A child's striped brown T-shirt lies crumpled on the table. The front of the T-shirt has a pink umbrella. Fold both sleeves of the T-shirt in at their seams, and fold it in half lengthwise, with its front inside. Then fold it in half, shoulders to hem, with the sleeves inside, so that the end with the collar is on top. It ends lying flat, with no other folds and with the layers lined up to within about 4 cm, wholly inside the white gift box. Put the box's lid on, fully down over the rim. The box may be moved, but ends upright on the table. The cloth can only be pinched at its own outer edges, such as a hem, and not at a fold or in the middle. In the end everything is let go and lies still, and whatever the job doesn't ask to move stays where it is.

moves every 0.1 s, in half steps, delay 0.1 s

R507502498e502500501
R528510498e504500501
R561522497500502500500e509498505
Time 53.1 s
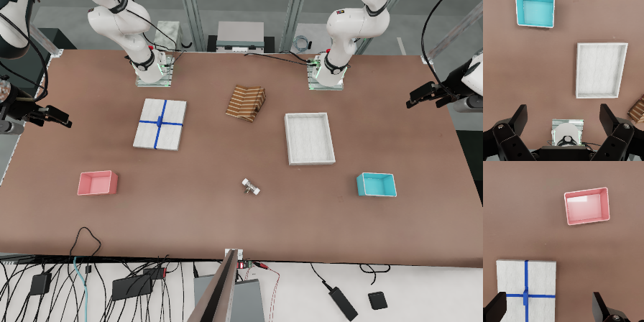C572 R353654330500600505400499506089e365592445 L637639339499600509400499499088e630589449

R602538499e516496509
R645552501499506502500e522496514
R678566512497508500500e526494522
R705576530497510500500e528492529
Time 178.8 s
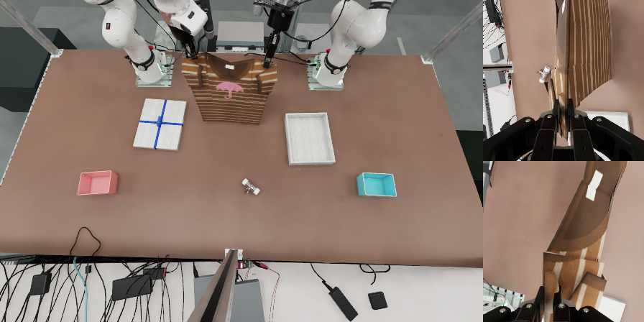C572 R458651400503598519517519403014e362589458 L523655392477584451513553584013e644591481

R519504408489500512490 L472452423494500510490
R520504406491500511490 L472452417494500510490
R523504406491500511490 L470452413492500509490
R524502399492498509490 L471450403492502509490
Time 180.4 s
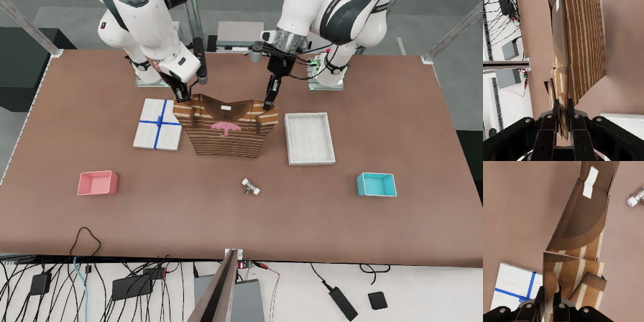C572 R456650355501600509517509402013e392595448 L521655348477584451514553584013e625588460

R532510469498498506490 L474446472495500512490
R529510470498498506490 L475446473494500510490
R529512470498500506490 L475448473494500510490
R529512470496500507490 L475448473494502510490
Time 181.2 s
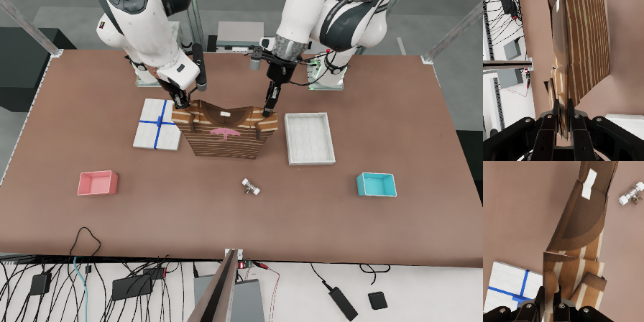C572 R455650349501600508517508402013e396598444 L521655342477584451514552584013e622589457

R529514491499498507490 L477446493492500512490
R531514492498498506490 L478448494494500510490
R532516491 L478448494494500510490
R526516491 L483454496495500509490
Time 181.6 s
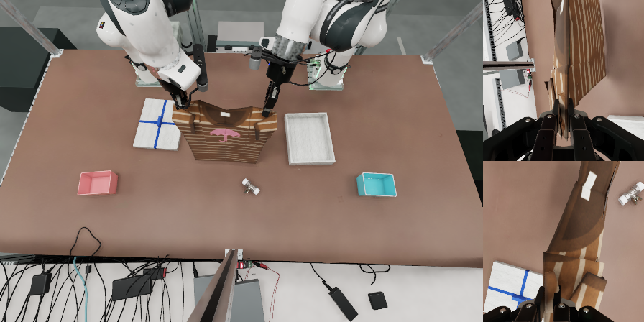C572 R456650349501600508517508402013e397599444 L520653341476583450513554583013e621589457

R521516491 L487468499498500509490
R512514495 L493484505
R506508500 L498496506
R500502503 L503502505
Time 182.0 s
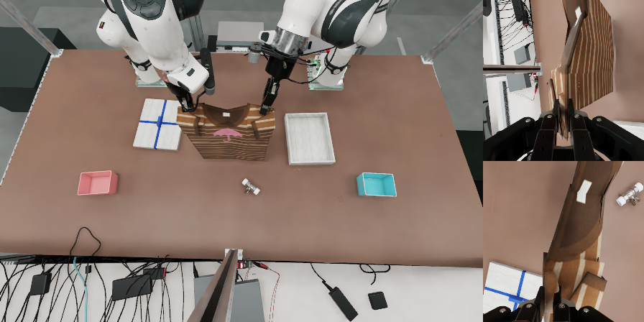C572 R459652347498600507517507402013e401601442 L517648340473581449511555582013e621589457

R498496506 L505502504
R496494507 L505502504
R498494506 L505502504
R499496507 L505502504
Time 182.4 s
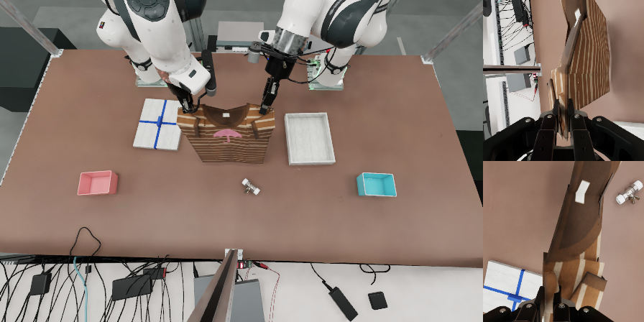C572 R459652347497600507517507402013e402602442 L517648340473581449511555583013e621589457

R499498507 L505502504
R499498507 L505502504
R499500507 L505500504
R499502507 L505500504
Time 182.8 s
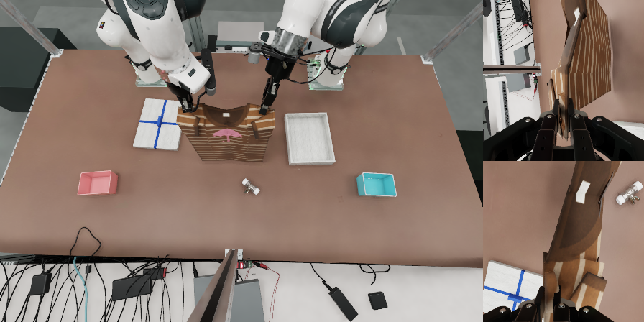C572 R459651347498600507517507402013e402601442 L517649341473582449511555583013e621589457

R499504504 L505498504
R499504504 L503498503
R499504502
hold
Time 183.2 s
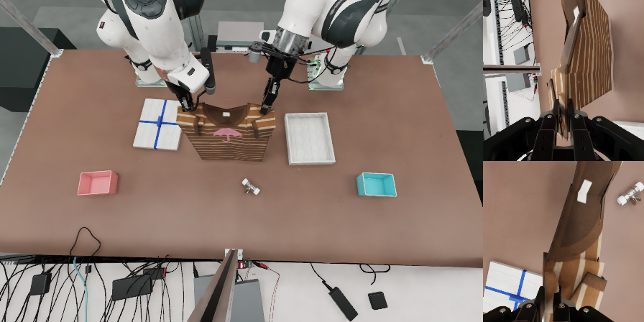C572 R459651348498600507517508402013e401601443 L518649341472582449511555583013e622589457

hold
hold
R503500497
R503500497
R503500497
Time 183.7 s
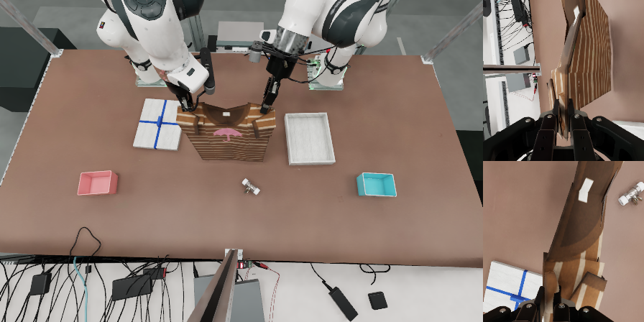C572 R459652348498600508517508402013e401601443 L518648341472582449511555583013e622589457

R503500497
hold
hold
R499518513502502501490 L500520516
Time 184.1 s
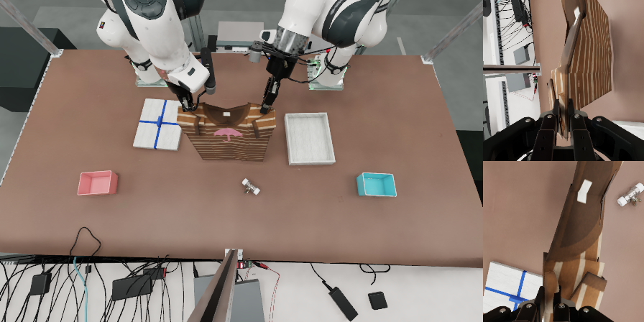C572 R460652348498600507518508402013e401601443 L518648341472582449511555583013e622589458

R499538528503502500490 L499538531
R499550552506502500490 L502552555
R498554572507502501490 L505556573
R492552586507502504490 L510554586
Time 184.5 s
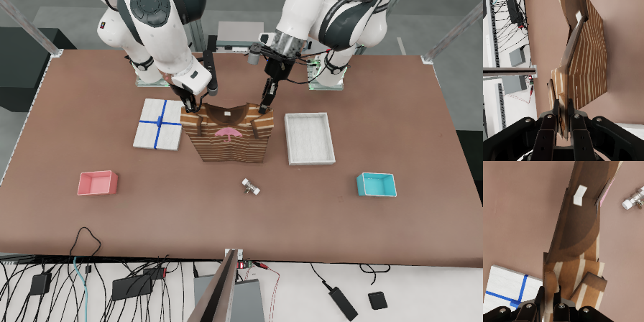C572 R461657351500600510518509402013e399599445 L517654345472582451512554583013e623588458

R489534567 L513532564496496499490
R489528567503504503490 L516528567493496499490
R488526569504504501490 L516526570493496499490
R487530576504504501490 L515532580493496499490
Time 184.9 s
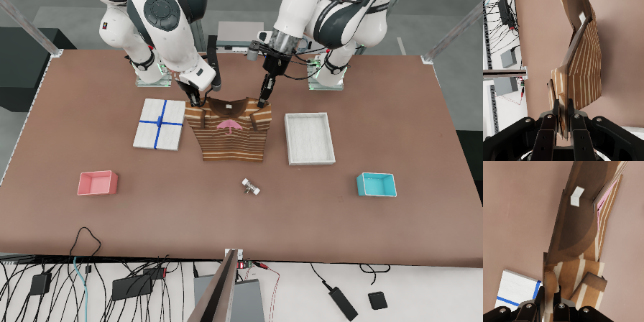C572 R462663362499599514518514403013e393595450 L517661356472582451512554583013e626588463

R487522560 L514524566493496499490
R487524563503504503490 L515524568493496499490
R488524566503504503490 L516524570493496499490
R488528575503504503490 L515530577494496500490
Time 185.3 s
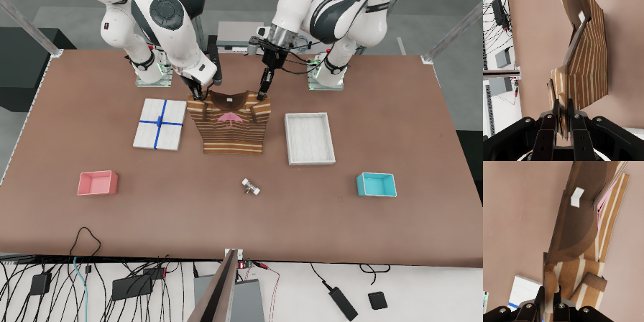C572 R462668373500598518518517403013e386593453 L518666367472582450513555583013e629588468

R488522556 L513522561494498500490
R488522559502504501490 L514522563493498502490
R489522562503504503490 L514522566492496501490
R488526569503506503490 L514528576492496501490
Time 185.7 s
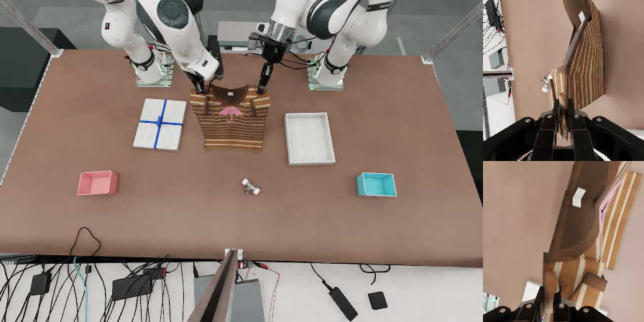C572 R463673384500598521518521404013e380591455 L518672378472582450513555583013e632588472

R487518552500506503490 L511520563492496501490
R488518548500504503490 L513516559493498502490
R487514542 L513512549493498502490
R488514538500504503490 L512510545493496502490
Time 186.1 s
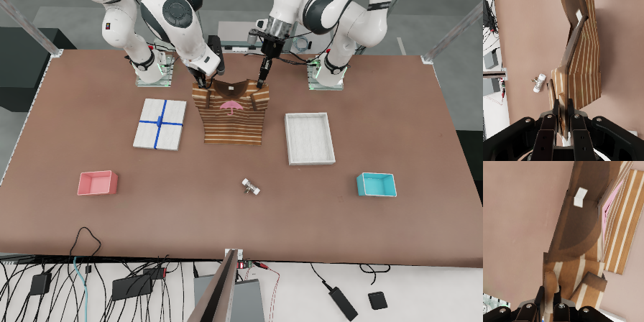C572 R463678395500597525518525405013e375590456 L519677389473582450513555582013e635589476

R489512531499506502490 L510508540493496502490
R490508523497506503490 L508504536492496503490
R489502512497506503490 L507500525492498503490
R491500508497506503490 L507498519492498503490
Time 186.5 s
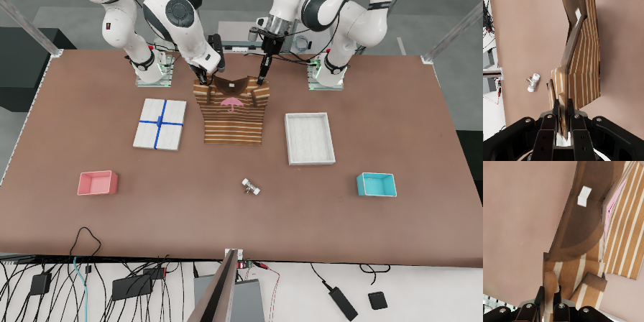C572 R463681402500596527518527405013e372589457 L519680395473582449513555582013e637590479

R492498503496504502490 L505496515493498502490
R493498502496504502490 L505494515493498502490
R493498502496506502490 L502494515493498502490
R493498502497506503490 L502494515493498502490
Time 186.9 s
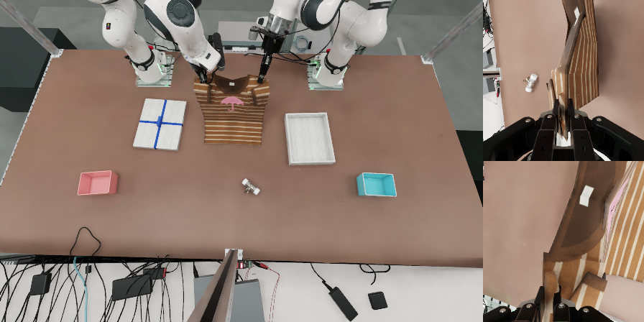C572 R463682405500596528518527406013e370589457 L520682398473582449513556582013e637590481

R492498501497506503490 L502492515493498502490
R493494496496506502490 L502490510493498502490
R495492490496506502490 L503488505493496502490
R495490488496506502490 L504486501493496502490
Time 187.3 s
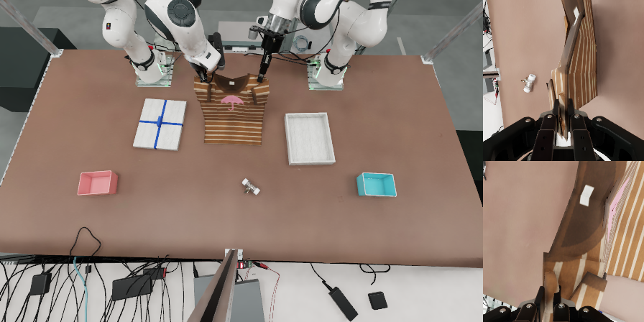C572 R462683407500596529518528406013e369589457 L520683400473582449513556582013e638590481

R493490486495504503490 L503486500493496502490
R495490485495504503490 L504484498493498502490
R495490485495504503490 L504484498493498502490
R493490486496504502490 L504486498495498503490
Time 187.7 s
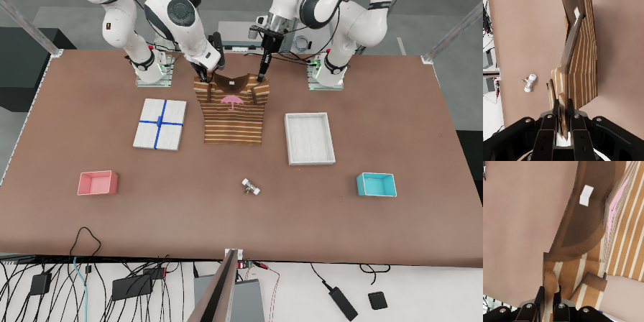C572 R462683407500596528517528406013e369589457 L520683400473581448513557581013e638590482

R496492489 L504492501
R498494490 L503496503
R498496493
R500500494
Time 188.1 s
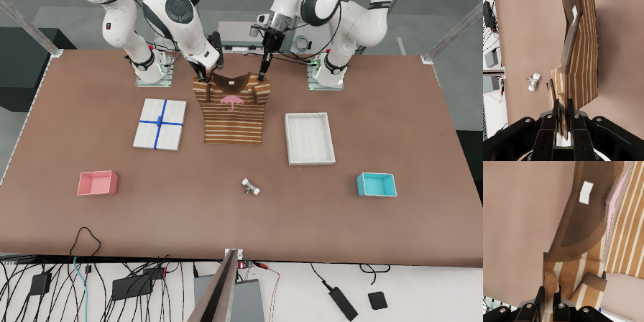C572 R462682406500596527516526405013e368589457 L521681400472579446511559580013e639591483

R501500496 L497502503
hold
hold
hold
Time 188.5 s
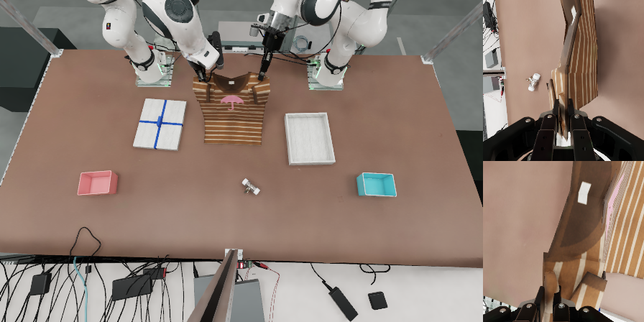C572 R462682405500596526516526405013e368589457 L521681400472579446511559580013e639591483

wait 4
R501516520 L500516518
R501528541503500503490 L500530540
R503544566506500502490 L500544564498500499490
R504554583506500500490 L503552579
R508558592507502498490 L503552585494500500490
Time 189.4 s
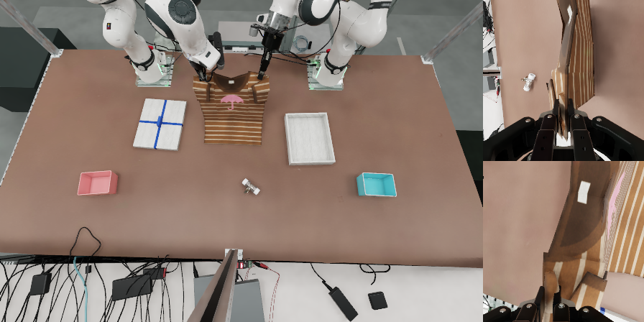C572 R461685409498596528516528405013e368589457 L520685406473580446511558581013e639591483

R505542576507502495490 L504536562
R504538581508504494490 L507532559493502502490
R506536585511504491490 L507534559493502502490
R507540596512506489490 L506540569495502503490
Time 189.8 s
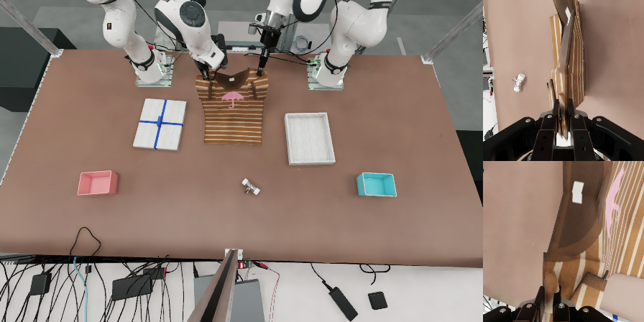C572 R462693418495596528516528405013e368589458 L521693417474580445512559580013e639591486

R505532586512506489490 L505534558
R505536589509506489490 L505536558495502503490
R505540592509506489490 L505540558495502503490
R505546597511506491490 L504548565493502502490
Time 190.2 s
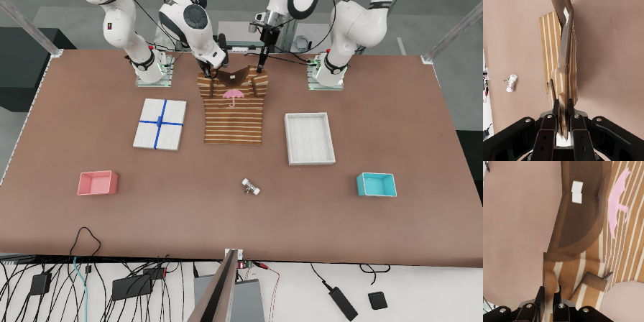C572 R462699427495595530516530406013e368589458 L521700427473579445512560579013e639592489

R503536585511506491490 L502540552495502503490
R502540584509506492490 L501544551495500503490
R504544583509506492490 L499550550
R505552589511506491490 L498560557496502502490e460500510
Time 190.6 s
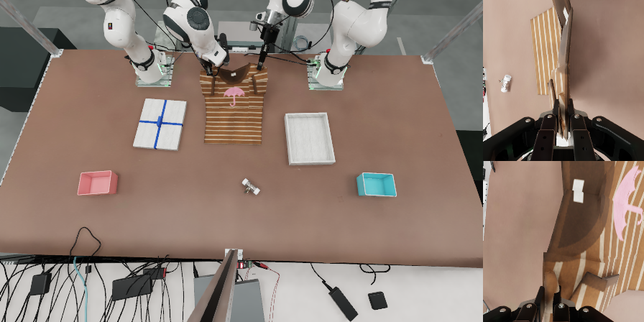C572 R463707437496595532516532407013e368589459 L522706436473577442511562577013e638593492

R504544578509506492490 L496554547e460498503
R504550575508506494490 L495564554
R504556575508506494490 L494574559503500497490
R505566579507506495490 L492584567
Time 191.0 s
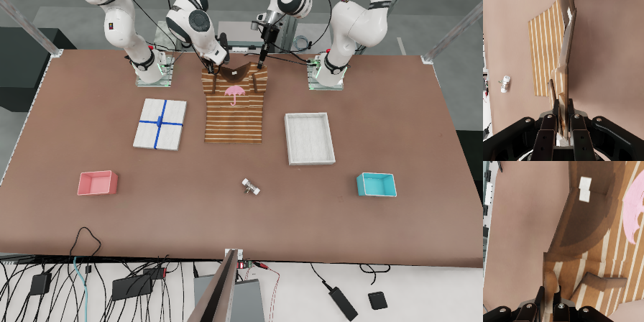C572 R463713446497594534517534407013e369589460 L523712443471574439511566574013e635594495

R504558565505506497490 L490572560
R503564564505504497490 L486570562505500497490
R506568563505504497490 L485572563
R506574569505504497490 L485580572505500497490
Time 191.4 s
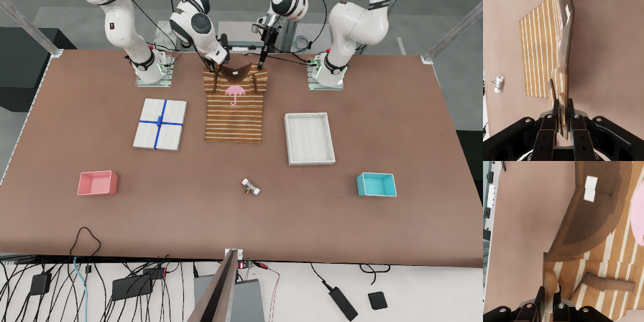C572 R463721455498593535516535408013e372589461 L525722451471572437511568573013e628594496

R502562555504502495490 L486566562505500497490
R502564552504502495490 L485564563508500497490e418496463
R502566552505502494490 L483562565508500499490e428506488
R500568555504500493490 L485566569510500501490
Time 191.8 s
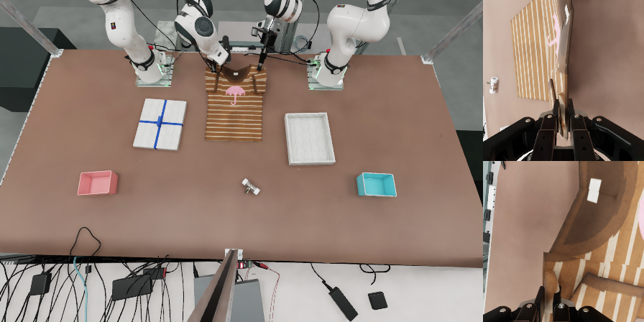C572 R464730463498593536514536408013e379589462 L525732457471570435512570571013e619595497

R498570554504500493490 L486564570510500501490
R497556540502500494490 L484544555509500502490
R495550533501500493490 L482538548507500504490
R498544527501502493490 L482534542506498505490
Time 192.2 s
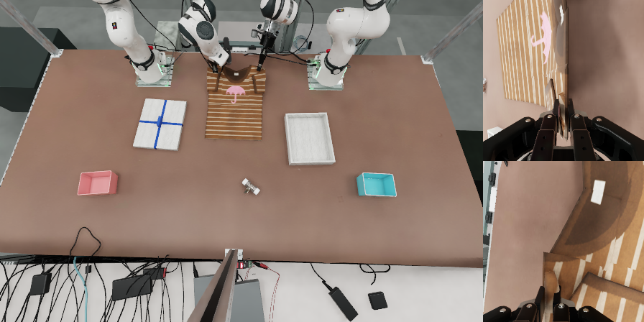C572 R465738470499593538515537408013e386590465 L525740465471572437512568572013e612598500

R496540526501502493490 L481536540506498505490
R495536524501502493490 L481534537503498505490
R493532520 L481530534503498505490
R493530518 L480526533503498505490
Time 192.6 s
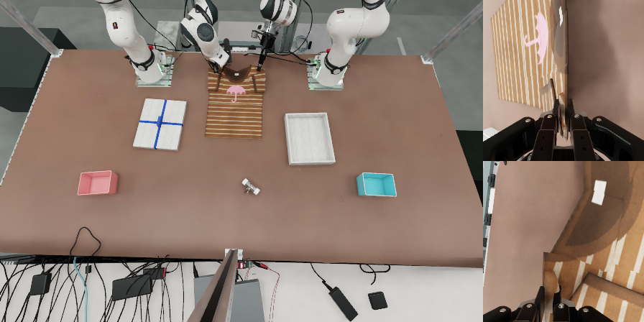C572 R465742473501593538515537408013e390591467 L526744468471572437512568572013e611600504

R491528516 L480526533505500504490
R491526516 L481526531506500505490
R493526515 L481526531507498504490
R492524512 L482522530507498504490
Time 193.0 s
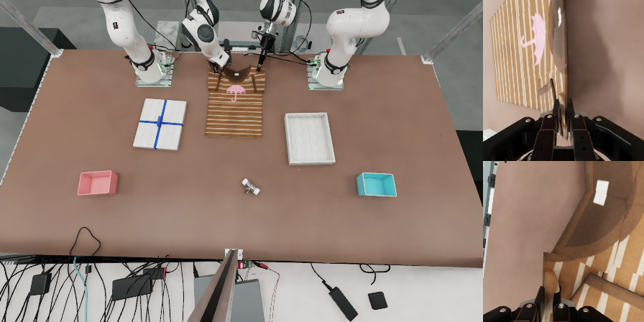C572 R465745475501593538516537409013e392592469 L526746470469571437511569572013e611603508

R493520508 L482518527506498502490
R493514505 L482514524506498502490
R493510502 L483512522506498502490
R496508502 L483512522507498504490
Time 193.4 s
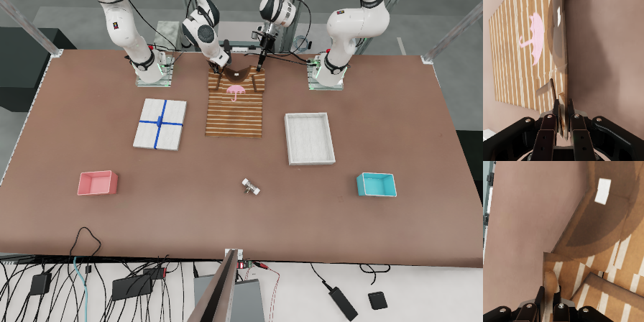C572 R465747476501593538516537408013e394593469 L525748471469571436511569571013e610604510

R496508502 L483512522509498502490
R493508502 L484510518506498502490
R492508501 L488506511
R493504499 L493502505
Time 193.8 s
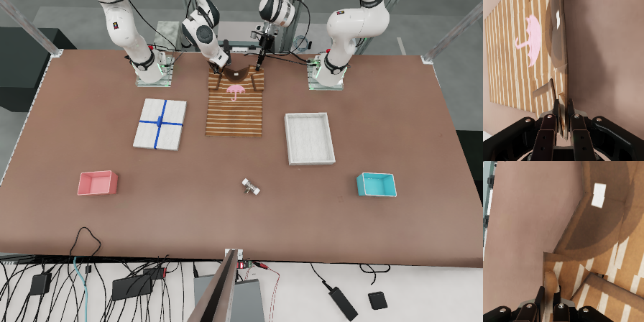C572 R465747477503593538516537408013e394593470 L524749473469572438509567574013e610605511

hold
hold
hold
hold
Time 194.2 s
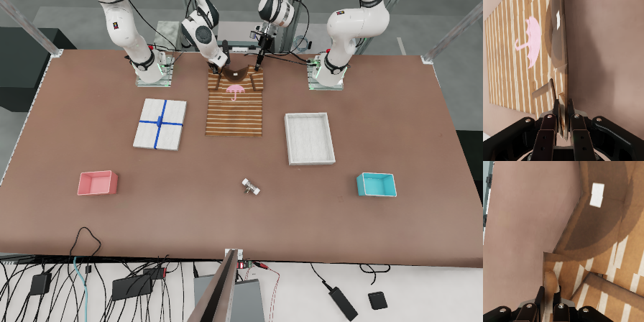C572 R464748477503593538516537408013e394593470 L523749473469572438509567574013e609606513

hold
hold
hold
hold
hold
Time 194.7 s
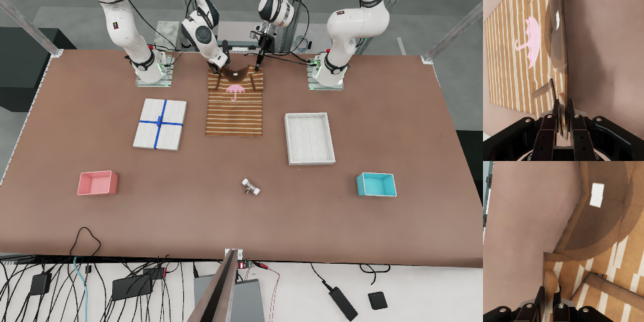C572 R464748477503593538516537408013e394593470 L523749473469572438509567574013e609606513

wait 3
R500498503
R500498503
R502498501500500500515 L503498500501500498522
R502498501500500500515 L503498500501500498522
R502498501500500500515 L504500501501500498522
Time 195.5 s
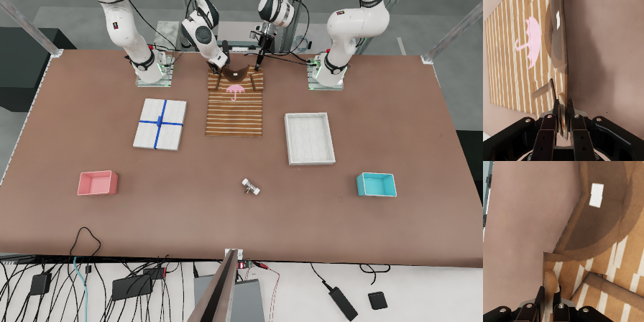C572 R464748477503593538516537408018e394593470 L523749473469572438509567573017e609606513

R502498501500500500506 L503500503501500498513
L505500504
L505500504
L503500503
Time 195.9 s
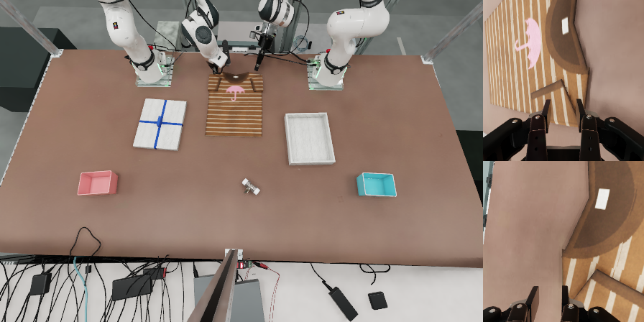C572 R464748477503593538516537408028e394593470 L523749473469572438510567573034e609606512

L504500501
L504500498
L505500497
L503500497
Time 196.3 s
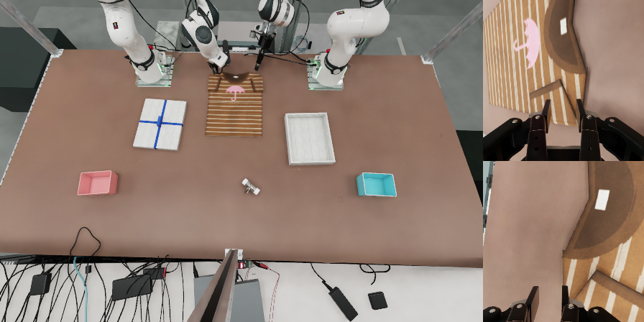C572 R464748477503593538516537408028e394593470 L523749474469573439510566574034e609606512

hold
R498476490 L506482511506500500500
R497454482 L512464523513502498500
R493426459499502502500 L515442532524500494506
R486404440499506502500 L517426536535496491506
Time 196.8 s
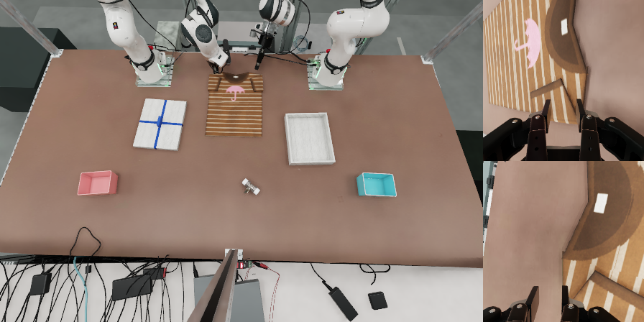C572 R465745475503593537517536408028e392592469 L523747475469574440510565575034e610603507

R477416419496518505500 L513438522538488490506
R470436410492528506500 L509458508540480490500
R465462419489530509500 L504480501533480492500
R460480421488530511500 L490484494528478495500e474482369
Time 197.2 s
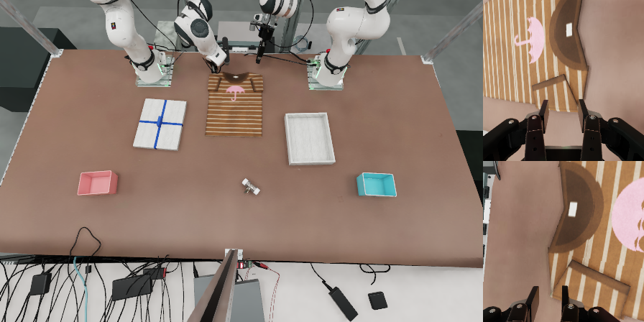C572 R466734464506594534508534406028e379589463 L525738477476584450506552585040e611593485

R465488419487530512500 L478480489524478500500
R467490416485530514500 L465474483520478504500
R468488409484532512500 L456468480520476504500e487502399
R469484407484532512500 L453464481520474504500e487506396
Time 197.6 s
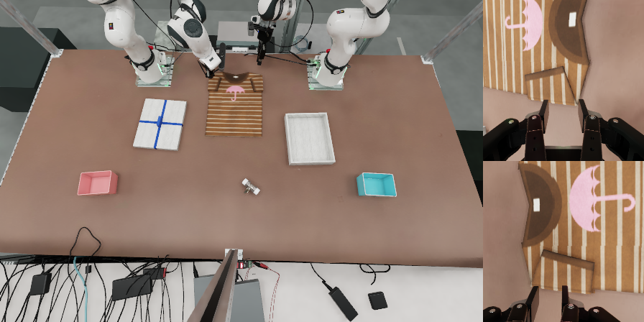C572 R462731451507596527492528404028e373589462 L526737474485590460497540592040e608591468

R472482410485532511500 L455466485521474503500
R471480408485532511500 L455466488523472501500
R471480408485534511500 L455464485524470503500
R471480411485532511500 L453462483521472503500
